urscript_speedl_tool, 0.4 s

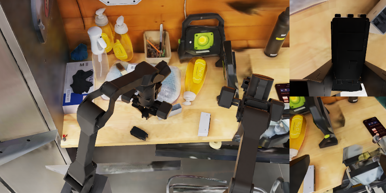R 331 905 599, 25 67 70, 94 0 -33, 86. L 2 1112 671, -1 100 -3, 89 0 -46, 26. Camera 1175, 0 83 56, 100 0 0

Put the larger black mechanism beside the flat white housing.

speedl(in_tool([0.000, 0.000, 0.000, 0.00, 0.00, 0.00]), a=5) # right
rq_move(0) # right
speedl(in_tool([0.029, 0.234, -0.013, -0.01, 0.01, 0.08]), a=5) # left
rq_move(200) # left
